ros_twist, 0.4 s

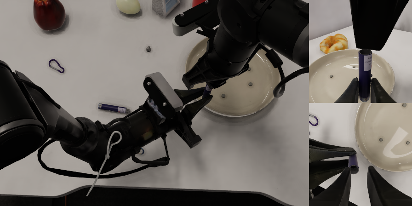R 290 -82 168, 10 7 -99, 57 -82 0, 18. L 282 -65 107, 59 -78 -21, -80 -60 -1, 12. Camera -9 -8 715, 41 5 -91, 7 -100 -2

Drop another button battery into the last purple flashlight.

right_twist: {linear: {x: 0.077, y: -0.089, z: -0.063}, angular: {x: -0.06, y: 0.05, z: 0.01}}
right_gripper: {position: 0.018}
left_twist: {linear: {x: 0.000, y: 0.000, z: 0.000}, angular: {x: 0.00, y: 0.00, z: 0.00}}
left_gripper: {position: 0.000}
